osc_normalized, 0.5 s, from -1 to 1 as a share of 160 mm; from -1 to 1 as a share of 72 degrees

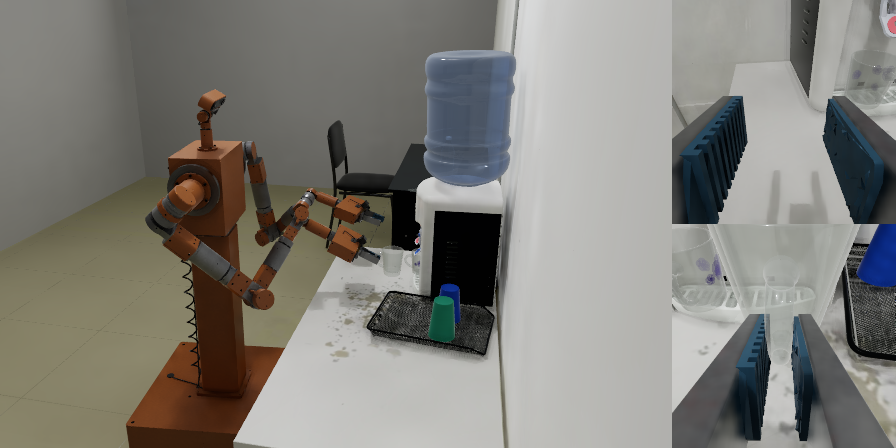R 572 -43 115, 90 -5 -43, -6 -100 -1, 10. L 572 243 151, 93 -24 -27, -25 -97 0, 37. Base. Camera 641 -1914 922, -10 93 -34, 99 11 0

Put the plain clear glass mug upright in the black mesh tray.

[-0.034, -0.011, 0.023, -0.002, -0.001, 0.006, 1.00, 0.000, 0.000, 0.000, 0.000, 0.000, 0.000, 0.19, 0.000, 0.000, 0.000]
